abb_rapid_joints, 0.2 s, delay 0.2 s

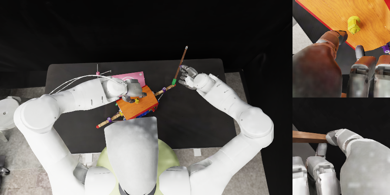R joints 112 -52 -45 87 67 -17 -13, 587 -243 215, 73 68 -9, 9 3 100, 7, tips -36 -85 194, -35 -98 193, -20 -74 103, 1 -77 96, 20 -84 87. L joints 131 -25 -50 103 -86 -2 13, 405 5 221, 4 -4 -100, 52 -85 5, 25, tips -45 75 198, -42 108 198, -20 74 102, 0 76 96, 18 82 86. Camera 58 -20 1217, 33 -2 -94, -3 -100 1
T_ROB_R: MoveAbsJ [111.7,-52.3,-45.1,86.6,67.2,-17.3,-13.4], vmax, fine, tool0;
T_ROB_R: g_MoveTo 6.7;
T_ROB_R: Set_thumb [-36.5,-85.5,193.6];
T_ROB_R: Set_index [-34.5,-97.8,192.9];
T_ROB_R: Set_middle [-19.8,-74.3,102.7];
T_ROB_R: Set_ring [0.9,-77.1,96.3];
T_ROB_R: Set_little [20.2,-84.1,86.8];
T_ROB_L: MoveAbsJ [130.6,-25.3,-49.6,103.2,-86.5,-1.8,12.5], vmax, fine, tool0;
T_ROB_L: g_MoveTo 25.2;
T_ROB_L: Set_thumb [-44.7,75.4,198.4];
T_ROB_L: Set_index [-42.0,108.3,197.9];
T_ROB_L: Set_middle [-19.7,73.8,101.6];
T_ROB_L: Set_ring [0.2,75.7,96.3];
T_ROB_L: Set_little [17.6,81.8,86.1];

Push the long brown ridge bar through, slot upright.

T_ROB_R: g_MoveTo 0.0;
T_ROB_R: Set_thumb [-36.5,-85.4,193.7];
T_ROB_R: Set_middle [-19.7,-74.1,102.8];
T_ROB_L: MoveAbsJ [126.4,-29.9,-48.2,98.9,-78.7,-2.8,17.7], vmax, fine, tool0;
T_ROB_L: g_MoveTo 27.5;
T_ROB_L: Set_thumb [-44.5,76.0,198.2];
T_ROB_L: Set_index [-41.9,108.0,197.8];
T_ROB_L: Set_middle [-19.6,73.7,101.6];
